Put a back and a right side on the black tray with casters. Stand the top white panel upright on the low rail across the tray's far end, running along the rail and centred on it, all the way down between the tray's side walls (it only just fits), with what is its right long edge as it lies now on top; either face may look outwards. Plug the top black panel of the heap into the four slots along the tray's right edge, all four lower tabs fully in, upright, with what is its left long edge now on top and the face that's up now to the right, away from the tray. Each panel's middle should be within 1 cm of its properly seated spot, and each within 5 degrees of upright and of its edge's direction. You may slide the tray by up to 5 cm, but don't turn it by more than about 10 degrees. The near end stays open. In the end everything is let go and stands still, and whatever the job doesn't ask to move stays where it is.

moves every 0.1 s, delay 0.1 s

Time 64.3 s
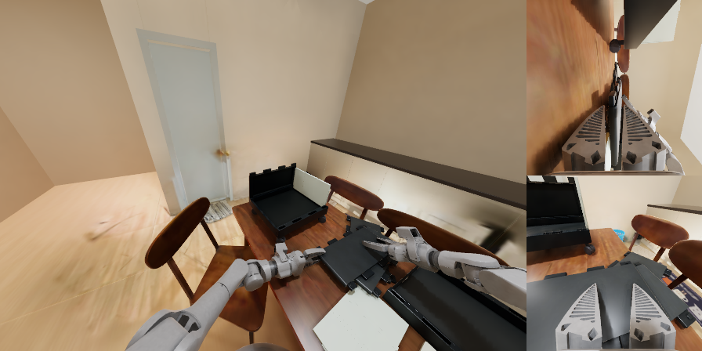C526 R642654382481561577597501524078e630576238 L577658365594512533512401503039e452603281 E500527

R501506497
R501506497
R501505497
R501505497
R501505498
R501505498
R501506497
R501506497
R501506497 L502500501
R501506497 L503500501
R501506497 L506501502
R501506497 L509502502
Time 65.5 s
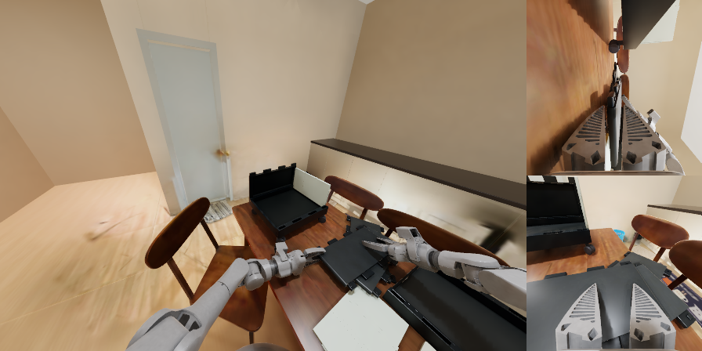C526 R642654382481561577597501524078e630576238 L578658366594513533512401503039e452602282 E500527

R501506497 L510500503
R501506497 L510499503
R501506497e496507499 L511499503
R501506497e496507499 L511500503
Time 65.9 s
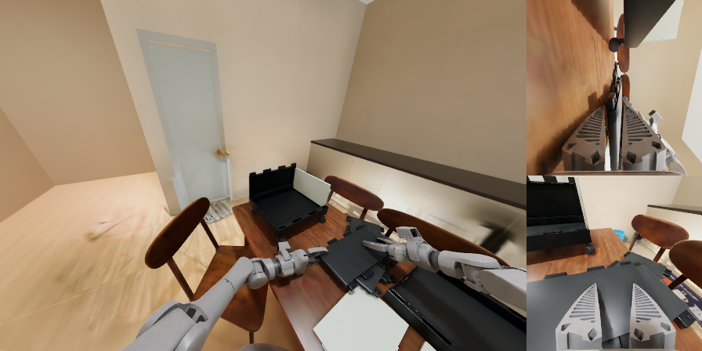C526 R642654382481561577597500524078e630577238 L581658367594513533512401503039e455601285 E500527

R500507497 L510499503500500499496
R500506497 L508497502
R501506496 L505495501500500498492
R500506496 L504494500500500497495
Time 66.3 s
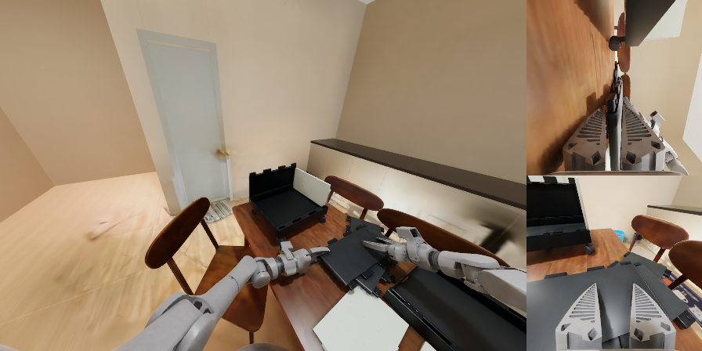C526 R642654382481561577597501524079e629578238 L583659368594513533513401503033e457599288 E500527

R500506496 L503494500500500498467
R500507496 L503495500500500499470
R500508495 L503496499500500499477
R499509495 L502498499500500499477
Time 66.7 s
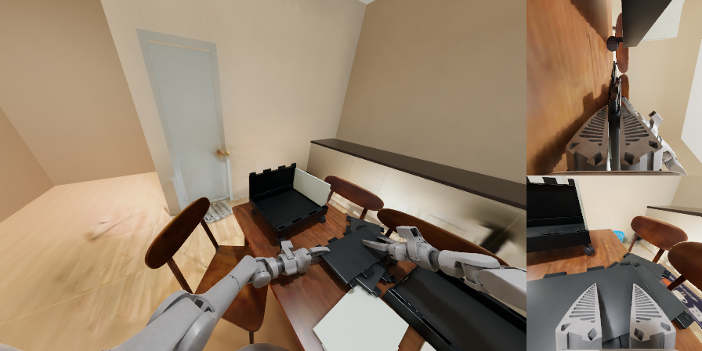C526 R642653383481561577597500524079e630578238 L584657368594511533511401502024e458599288 E500527

R499509495 L502499499499500499477
R499508495 L502499498
R499508495 L502499499
R499509495 L502498499
R499509495 L502498499
R499508495 L502499498
R499508495 L502499499
R499509495 L502499499
R499509495 L502499499
R499508495 L502498499
R499508495 L502498499
R499508495 L502499499
R499509495 L502499499
R499509495 L502499499
R499504495 L502499499
R499499495 L502499499
R499487495 L501499499
R499476497
